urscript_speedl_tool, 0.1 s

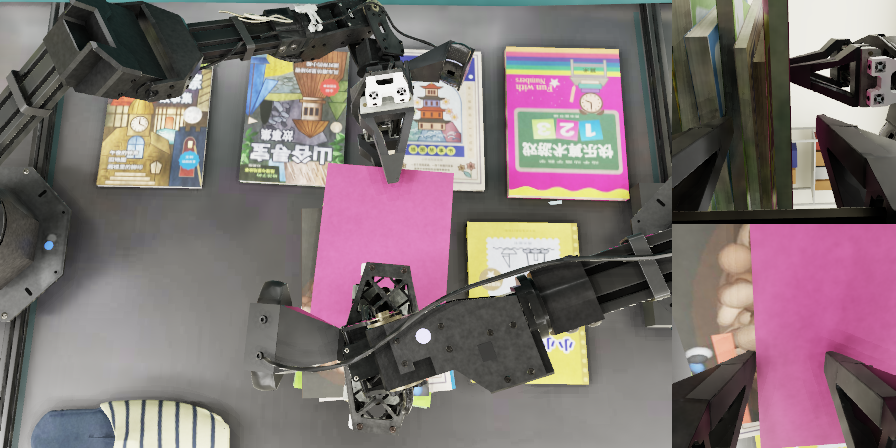R 31 656 43, -3 100 9, 9 -9 99, 37. L 55 676 233, 15 0 -99, -1 -100 0, 45. Camera 809, -2 97 25, 100 2 0

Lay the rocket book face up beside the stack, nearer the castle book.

speedl(in_tool([-0.003, 0.004, -0.002, 0.00, 0.00, 0.00]), a=5) # right
rq_move(102) # right
speedl(in_tool([0.000, 0.000, 0.000, 0.00, 0.00, 0.00]), a=5) # left
rq_move(63) # left
